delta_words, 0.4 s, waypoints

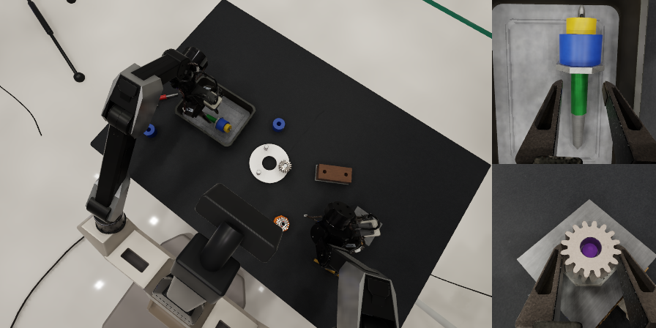R 364 788 -17, 86 49 12, 15 -2 -99, 43. L -113 785 346, 44 85 -29, -57 1 -82, 33. Camera 855, 0 98 22, 100 0 0

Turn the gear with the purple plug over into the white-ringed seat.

R right 0 tipaway 1 open 13 L right 0 open 1
